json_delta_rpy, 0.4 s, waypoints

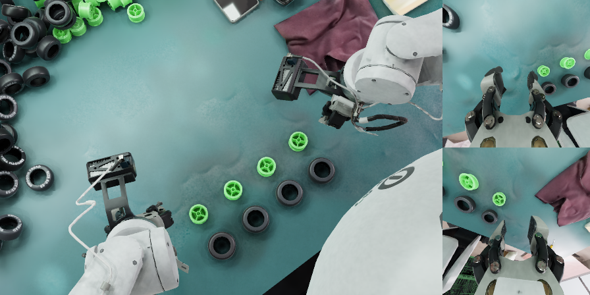R 290 -165 100, 16 8 -98, 58 -82 3, 48. L 327 213 102, 40 -15 -91, -34 -94 0, 47. Camera 142 180 961, 23 -16 -96, -58 -81 0

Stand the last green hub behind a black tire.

{"right": {"position": {"x": 0.4, "y": -12.5, "z": 3.2}, "rotation": {"roll": -0.1, "pitch": 0.0, "yaw": -0.3}}, "left": {"position": {"x": 0.0, "y": -0.1, "z": -0.1}, "rotation": {"roll": -0.3, "pitch": -0.3, "yaw": -0.1}, "grip": 0.40}}
